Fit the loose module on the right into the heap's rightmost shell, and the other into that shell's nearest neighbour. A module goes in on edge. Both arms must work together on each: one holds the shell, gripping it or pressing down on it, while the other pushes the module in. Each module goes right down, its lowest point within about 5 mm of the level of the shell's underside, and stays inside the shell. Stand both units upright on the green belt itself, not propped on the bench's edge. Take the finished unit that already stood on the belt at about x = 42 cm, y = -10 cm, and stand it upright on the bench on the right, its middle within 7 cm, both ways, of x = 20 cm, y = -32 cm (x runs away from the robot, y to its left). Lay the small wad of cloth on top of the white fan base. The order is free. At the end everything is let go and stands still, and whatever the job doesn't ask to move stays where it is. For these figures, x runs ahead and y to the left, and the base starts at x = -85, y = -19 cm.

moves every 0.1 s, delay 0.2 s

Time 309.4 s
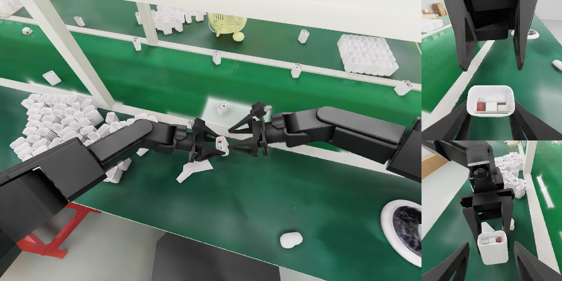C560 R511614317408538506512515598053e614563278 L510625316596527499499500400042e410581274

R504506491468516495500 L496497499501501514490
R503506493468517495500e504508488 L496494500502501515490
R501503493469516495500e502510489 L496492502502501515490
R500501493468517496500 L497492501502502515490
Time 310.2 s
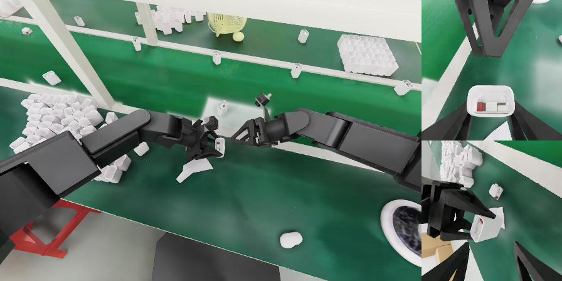C560 R518619317422562507562575526053e616565273 L507627316582558499499499400042e408578276

R484499498490505501500 L498498501
R482505502e485517501 L498498501
R482511500e484519500 L499498501
R482516498 L500498501
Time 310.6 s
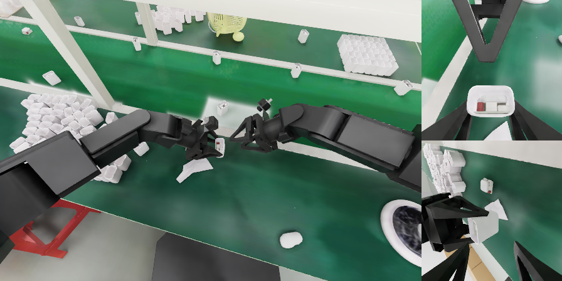C560 R517620316425566503566575498053e614566274 L507627316582558499499499400042e408578276

R488515499
R493513500
R495514498
R495516496
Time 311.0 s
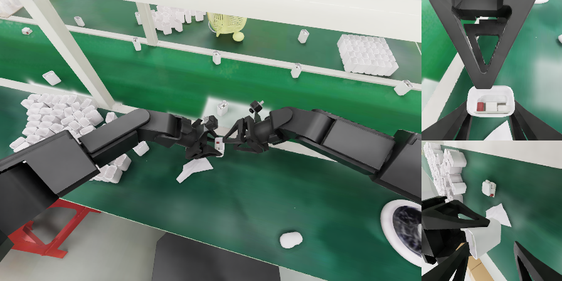C560 R512624318424565503565576500053e610571274 L507627316582558499499499400042e408577276

R494511495
R495508496
R496506496
R496506496
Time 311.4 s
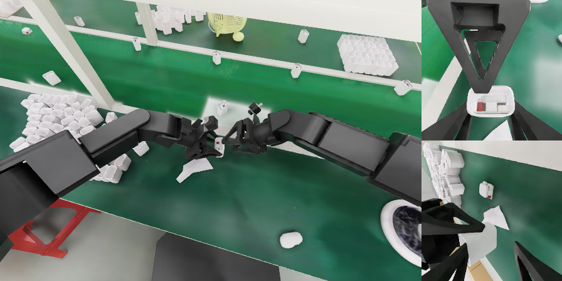C560 R512626318423564503564577500053e609573274 L507627316581558498499499400042e408577276

R496506496
R496506496
R497505496
R499504497
R500502498
R500502499
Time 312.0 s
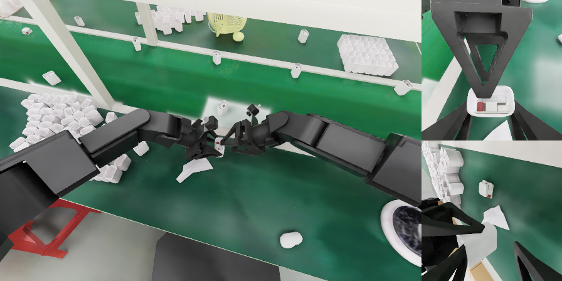C560 R511627317423564503564577500054e608573274 L507627316581558498499499400042e408577276

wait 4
R507490500499500500506
R514479501499500500506
R508478504504493497500
R501482510509487493500
R489486517511485492500 L484495503500491500490
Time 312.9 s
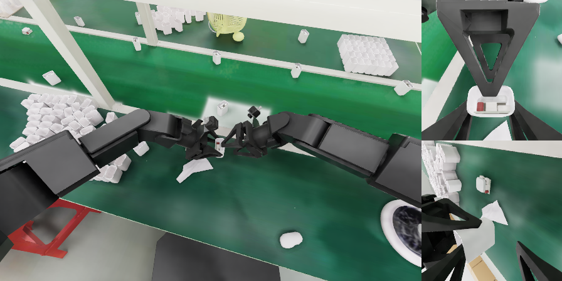C560 R512627315425566499566575499059e608572274 L507627315582558498498499400042e407577276

R483489517510485493500 L469490504500482500490
R480494513509484492500 L456491511500477499490
R486502510507485490500 L453497521499475500490
R492505512507486488500 L454499537499475500490
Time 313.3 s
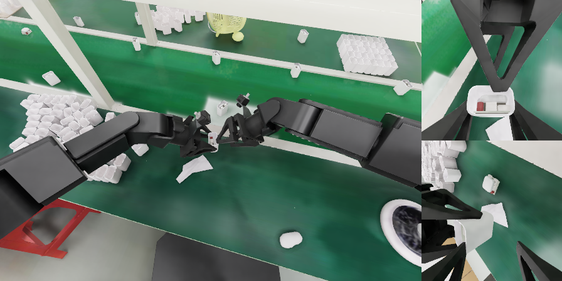C560 R507623318432573493570567523060e604567283 L500624319581558512515501401042e402577271

R494506511507486488500 L450499550501474500490
R494509504505485488500e477491519 L442501560502471501490
R493514496503483487500e475494516 L434503566502469502490
R479500507507485492500 L451511545498477501490
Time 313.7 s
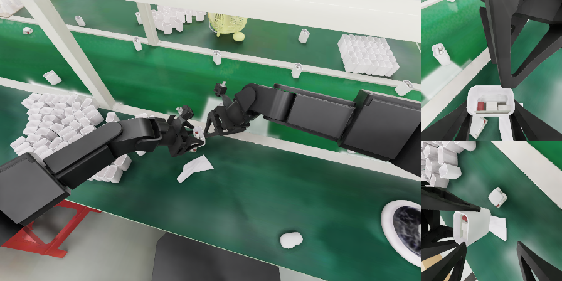C560 R501623323446583490572553545060e593562294 L487623329574557536544499410042e396578263

R475492512509484493500 L462513538497479500490
R479488518510484493500 L463512541498477499490e513513500
R482490521510485492500 L464509542498477499490e516514503
R482492518510485491500 L464511541498477499490
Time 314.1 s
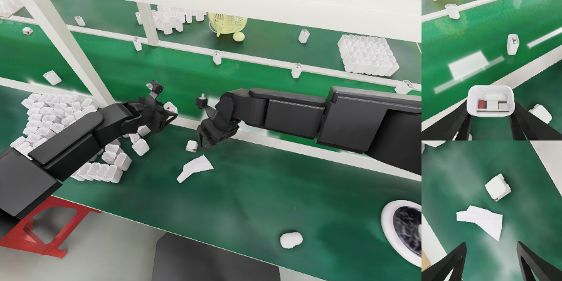C560 R496629320462591484567539563060e582561299 L465624351555557560573502432042e395577262

R480492516510484492500 L463513540498478500490
R479491516509484492500 L461510543499477500490
R481491518509485492500 L462508544499477499490
R481491518510485492500 L466515540499478499490
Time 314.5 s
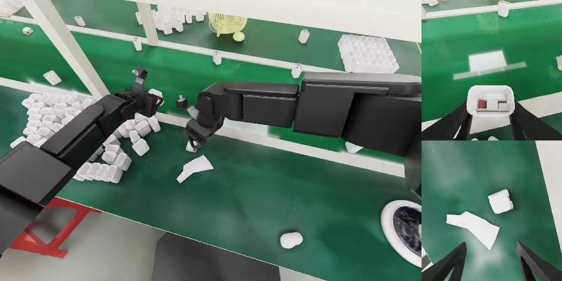C560 R489631323478597486554524581060e569556305 L450626368533557575591501459042e401580265

R482491518510485491500 L468520539498477500490
R483492516510485491500 L481532527497487499490
R484493516510485492500 L493540519497496499490
R488503514506491495500 L493545507495498501490
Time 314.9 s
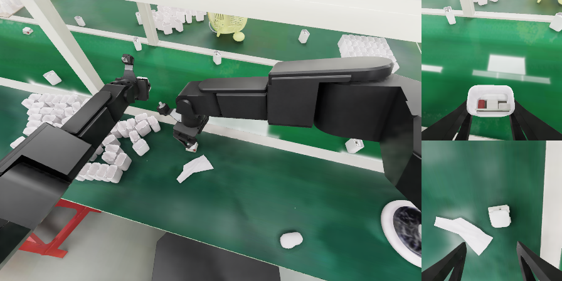C560 R483632326493600493536509593060e555551308 L436628385510555583599501487042e409580274

R491513514504497498500 L496543501495498501490
R497508512 L502533497496500501490
R500502504 L504526496496500501490
R498497501 L504520497
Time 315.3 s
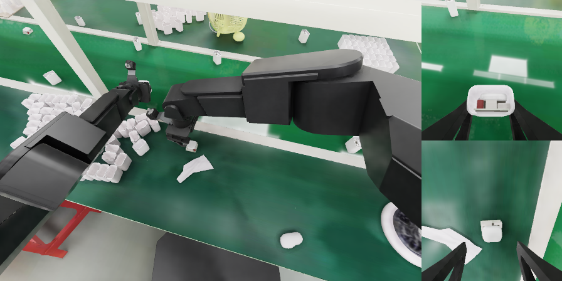C560 R478635330500600500525500597060e544550309 L433638390508555583600500491042e416579281

R497495501e503503499 L505519497
R497495501e503503499 L507515497
R496497499 L506511497
R499497500 L506507497
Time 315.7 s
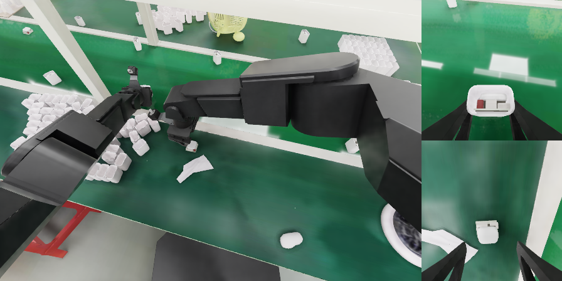C560 R479637331502600501525498597060e543551308 L433644390507557582600500491042e419578284

R500497501 L507505498
R499497501 L507505498
R499498502 L507505498
L506505498
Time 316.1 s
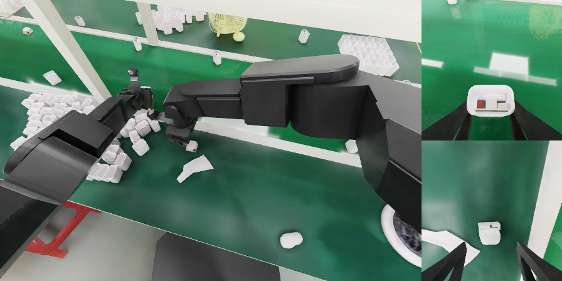C560 R478636330501600500526500597060e544551308 L433645390507557582600500492042e420578285

L504504498
L501503498
L500502499
hold
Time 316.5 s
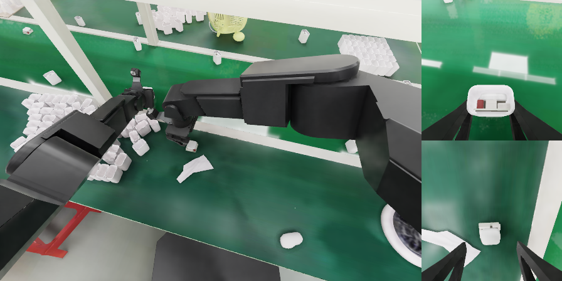C560 R478636330500600500526500597060e544551308 L434646390508558581600500491042e421578285

L500502499
hold
hold
R499508499500499500500 L501501499500500500526
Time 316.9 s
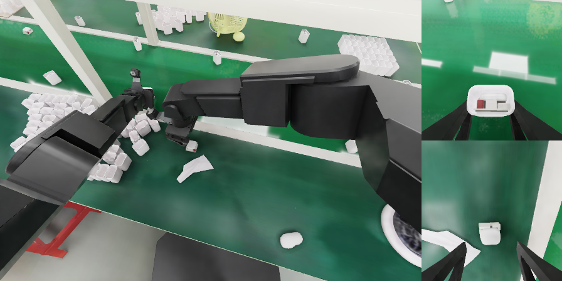C560 R478636330500600500526500597060e544551308 L434646390507558581600501491042e421578285

R497517498501498500500 L500501500500500500526
R498523498 L500500500500501500518
R498526492 L500500500
R499525493 L498491494
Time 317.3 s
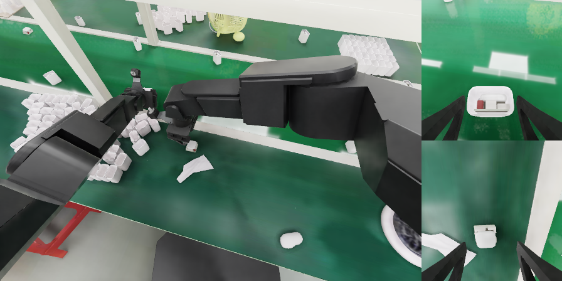C560 R478637332500600502525498597060e543551308 L434646390507558581600501491064e421578285

R501523497 L497482488
R501516497 L500472483503501499500
R501509497e499510495 L496475477
R500505496e501508496 L498472475502501498500
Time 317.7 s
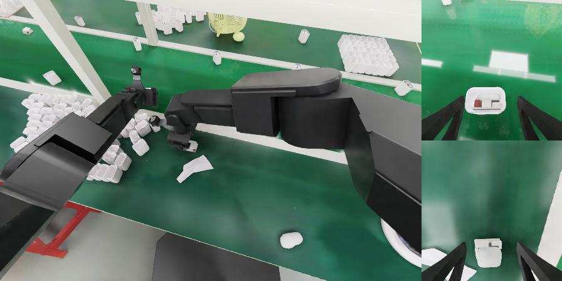C560 R477645331500600501524499597060e539556305 L435642388507559580599502490066e417580281

R498504494 L500470477503501498500
R500504496 L499472479503501498500
R500503496 L499484487
R500503497 L498488488
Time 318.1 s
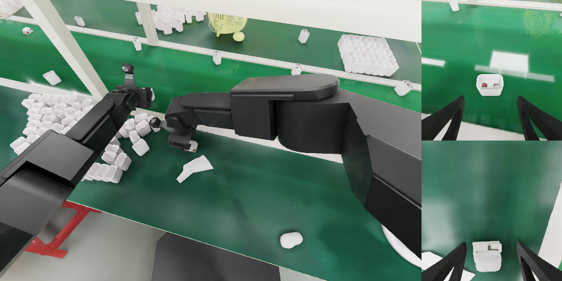C560 R477647331501600502523498597060e539557305 L434633379507559581600502491066e408583270

R500503497 L495490487
R500502498 L494489485
L494492487
L496493489
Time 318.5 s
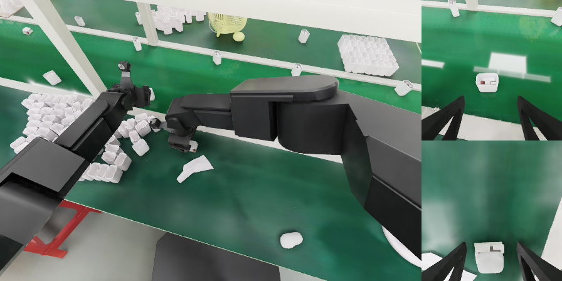C560 R478647330501600501524498597060e539558304 L435628376508558581599501490066e405583266

L496494490
L495495490
L494495490
Re503505498 L495495490
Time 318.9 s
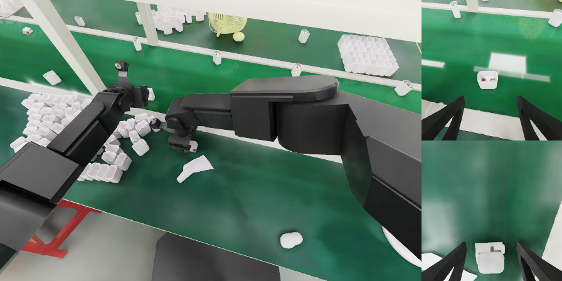C560 R478647330501600501524499597060e539558304 L435625373508557582599501490066e403583263

Re503506498 L494497492
L495499494
R502500502 L495501495
R502499503 L495501495
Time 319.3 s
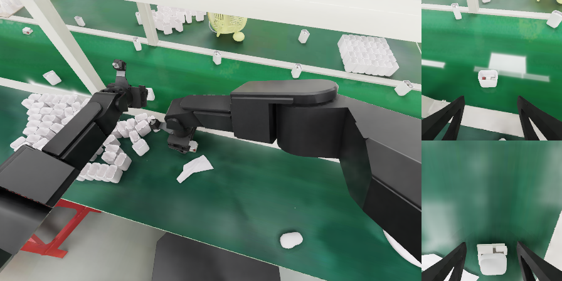C560 R477648329500600501524499597060e539559304 L434623371508557582599501489066e402583262

R502499503 L494501495
R501499502 L494501495
R500499502 L495502496
L499501498
L500500499
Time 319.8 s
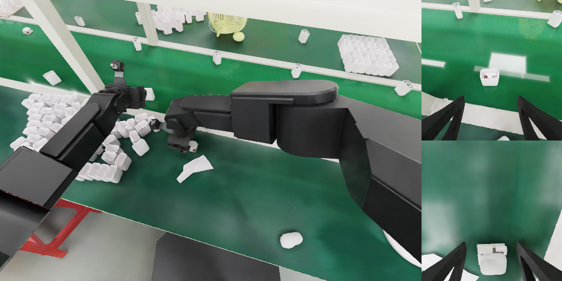C560 R477647330500600501524499597060e539559304 L433623370508557582599501490066e401583261

hold
hold
hold
R500500500500500500463
R500500500500500500463
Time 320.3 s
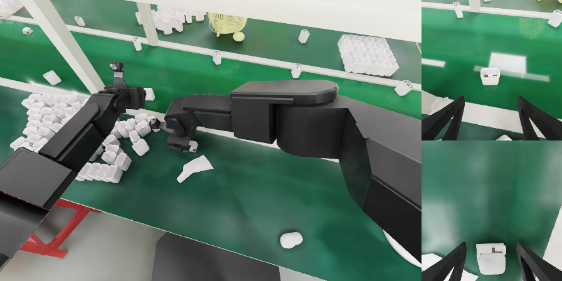C560 R477647330500600501524499597060e539559304 L433623370508557581600500490066e401583260

R500500500500500500477
R500500500500500500491
R500500500500500500491
R500500500500500500491
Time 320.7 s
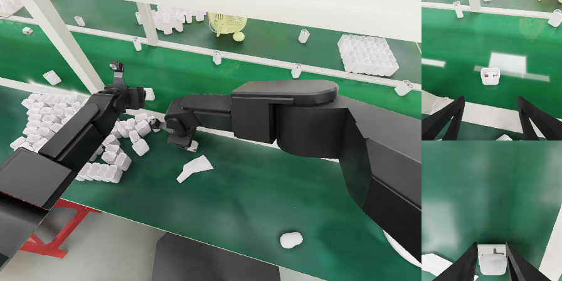C560 R477647330500600501524499597034e540559304 L433624370508557581600500490066e401583260

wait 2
R500485500
R500469500
R505456498501498506490
R512447502503497510490
R527454498503495518490 L503500487500493500500
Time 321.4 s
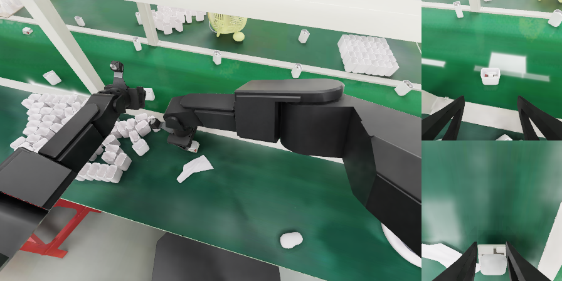C560 R478643328501600500525500597034e545558305 L433624370508557581600500490066e401583260

R533463492503494526490 L505501473500486500500
R542469487502494527490e592503483 L519503462500486499500
R544471486503495526490e587503474 L528503460501485498500
R540475480501496527490 L529498462502484497500
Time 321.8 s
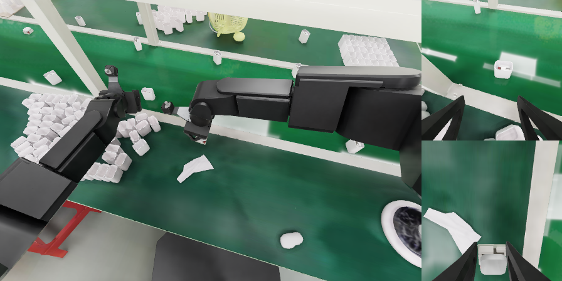C560 R489627328474597504520501598034e571554305 L429624363493558581600503507066e402586255

R542477478502494526490 L525499461501484497500
R544475484503495525490 L524500462501484498500
R546475486502497525490 L525503461500484497500
R545476486502497525490 L526505461500484497500
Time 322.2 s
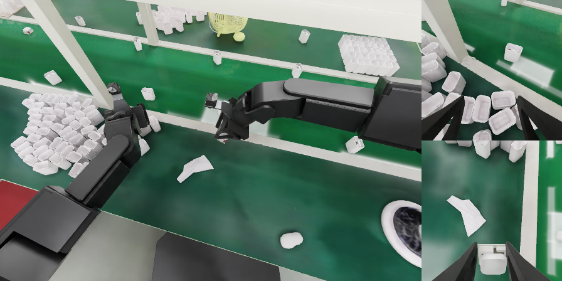C560 R505616323439579505511502599034e602553293 L432624347470557577594503535066e411596247

R546478486501496524490 L523504461501484498500e538520483
R546479488501497524490e535498461 L523507463500484497500e542519482
R546480492502499524490e529501463 L520510463499482496500
R531493498500502513490 L511517481499489498500
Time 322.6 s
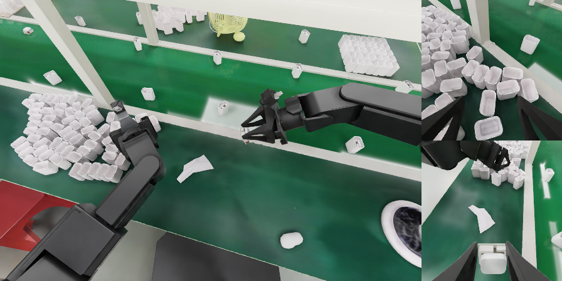C560 R522605317413549501502500600034e620550279 L437624330451555567581502558066e422603241

R514502501 L505528496e527509483
R499497501 L498521498e519507485
R497497499 L502516493497497498500
R497497499 L504504500
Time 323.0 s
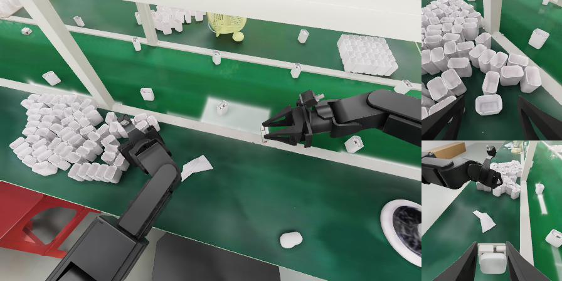C560 R533602316407536502502499600034e627550270 L440628325444554563575500567066e432607235

R497497499 L505503501
R497497499 L505503501
R498497499 L505503501
R498498499 L504502501
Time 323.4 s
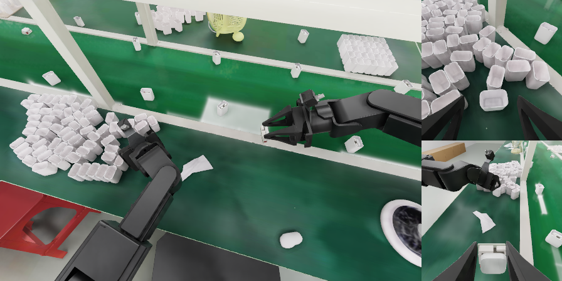C560 R533602316407535502502500600034e627550270 L439631323443556560573500568066e435608233

R498499499 L502500502
L501500502
hold
hold
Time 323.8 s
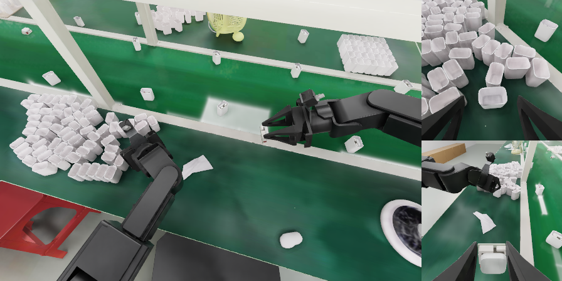C560 R532602315406535502502500600034e627550270 L440632323444557560573501568066e436608233

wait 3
L500509502500497500500
L499517504499494500500
L499515504498495500500
L496510507e513502500
L493508507e510502497
L495512502
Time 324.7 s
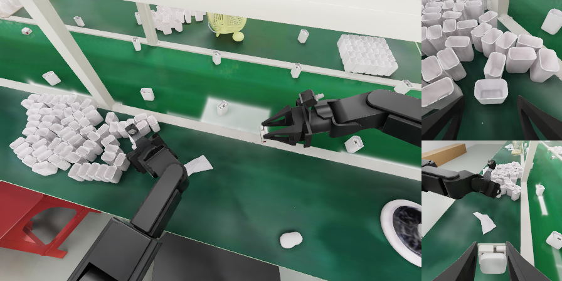C560 R532602315406535502502500600034e627550270 L441638322441558556570502571066e440609233

L497508501
L496506501
L497506502
L496507502
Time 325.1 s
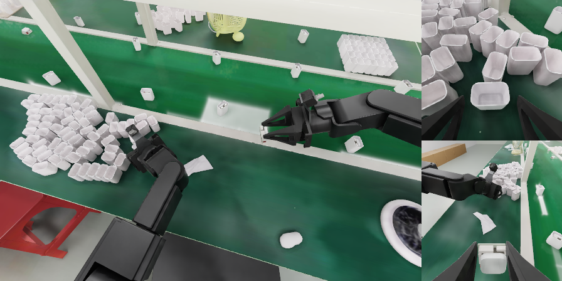C560 R532602315406535502502500600034e627550270 L440641324441558556569501572066e443609233

L496507502
L496507502
L497505502
L498502502
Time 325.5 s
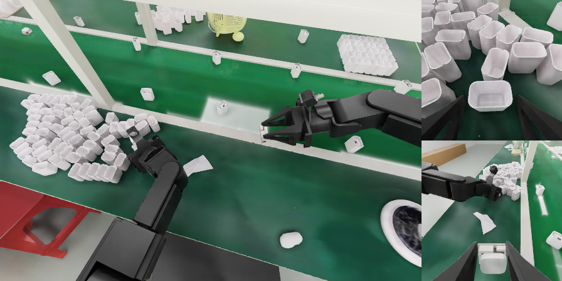C560 R532602315406535502502500600034e627550270 L439644325441558556569501572066e444609232

L498499502
L498498502
L498498502
L498498502
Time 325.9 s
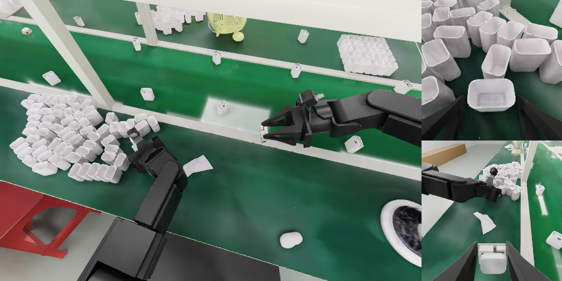C560 R532602315406535502502500600034e627550270 L439645325441558556569502572066e444609232

L499498502
L499498502
L500498502e495499503
L500498502
L500496503
L498497501
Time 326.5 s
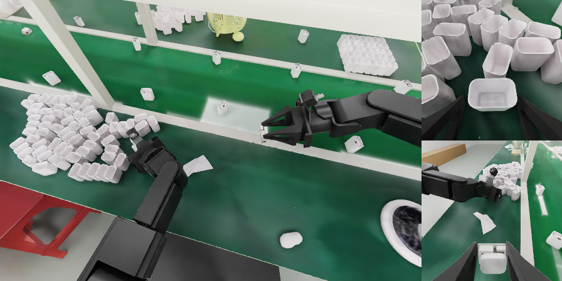C560 R532602315406535502502500600034e627550270 L439646325441559555569501573066e444609233

L497499500
L498499500
hold
hold
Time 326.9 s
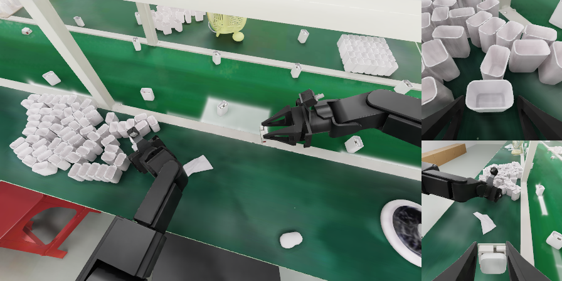C560 R532602315406535502502500600034e627550270 L439645325441558556569501572066e444609233

hold
hold
L500500500500500500464
L500500501500500499464
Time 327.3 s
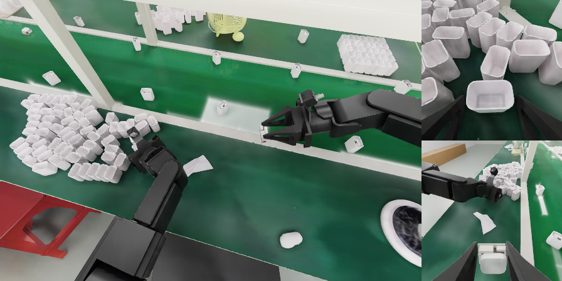C560 R532602315406535502502500600034e627550270 L439645325441558556569501572066e444609233

L500501500500500499477
L500500500500500500488
L500501500500500500488
L500501500500500500488
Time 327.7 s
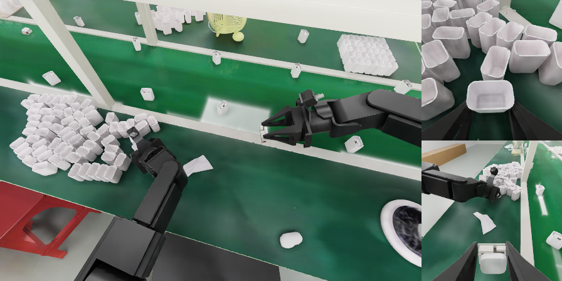C560 R532602315406535502502500600034e627550270 L439645325441558556569501572042e443609233

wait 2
L504485496
L508469493
L517465497504510500490
L522470499505518500490
L520481494504523501490e474497474
L519491490503527501490e469494468
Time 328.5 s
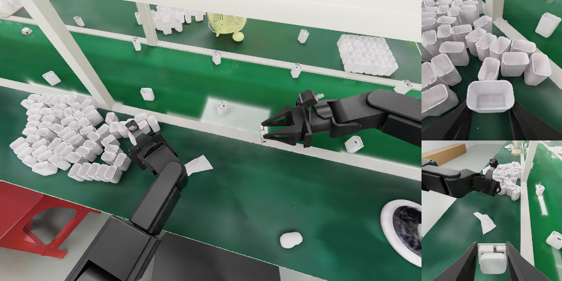C560 R532602315406535502502500600034e627550270 L443635325445557561574500567042e438608233

L519496488502527500490
L518490492504527502490
L520490493504528501490
L521493492503528501490
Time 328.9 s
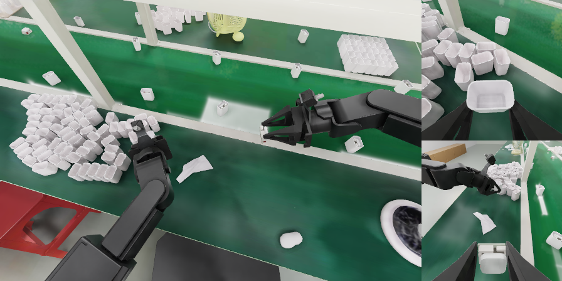C560 R532602315406535502502500600034e627550270 L451630325472553580594498534042e425605226

L519495491503527502490
L521496492503527501490
L521497491503527501490
L521496493503527502490
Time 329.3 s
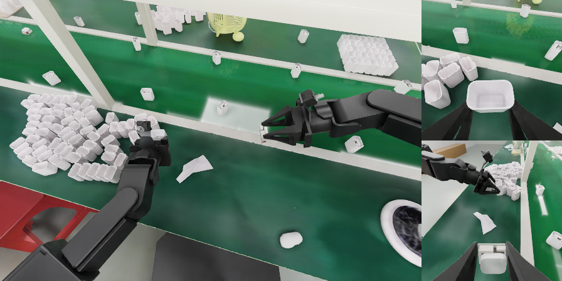C560 R532602315406535502502500600034e627550270 L460627325507548587600498493042e410598226

L523496495503527500490
L526494500504527498490
L526499500504526498490e488488523
L526506498503525498490e493491525
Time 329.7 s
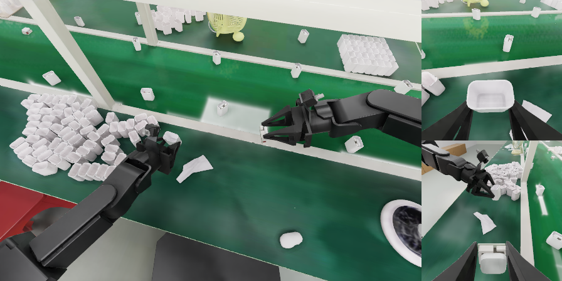C560 R532602315406535502502500600034e627550270 L472624321544543579588497453042e398590230

L526509498502525498490
L527510498502526499490
R486500500 L525510500502525499490
R472500500 L527511499502525498490
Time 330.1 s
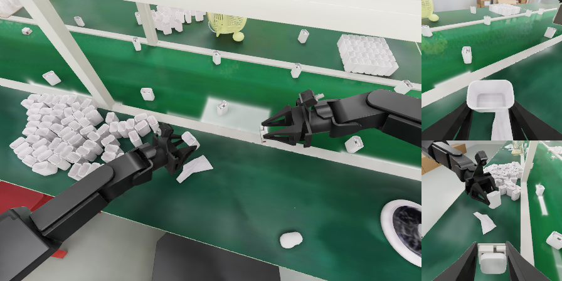C560 R532602315406535502502500600034e627550270 L485623319571536560566496425042e395586240

R458499496 L529511500502525498490
R456500495 L533511500502525498490
R461504494 L535509500502526497490
R465507494 L534510500502526498490
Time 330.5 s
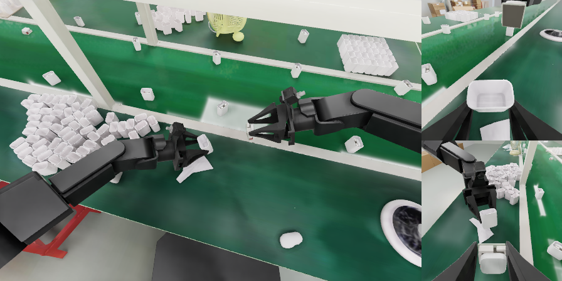C560 R521601317406535504503498600034e622554274 L497624316592530525526498404042e399582258

R469509494 L520509504501514500490
R470511493 L507507505
R480514494 L500506499
R489516494e490515499 L499507497
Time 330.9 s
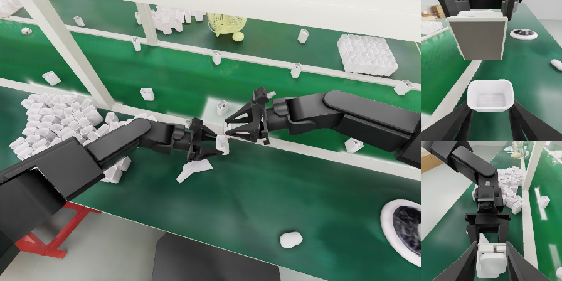C560 R507601317406534503502497600034e614559280 L508624316597526498498502400042e409581274

R497519498e493513497 L500506497
R498519501 L499506497
R499512501 L500505496
R501508501 L501504496
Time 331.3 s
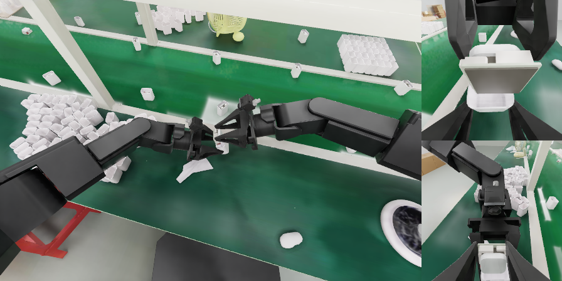C560 R502605315406534502501499600034e610563281 L508625317597526499498501400042e409581274

R503507500 L501503496
R503507500 L501503497
R503507500 L500501499
R503507500
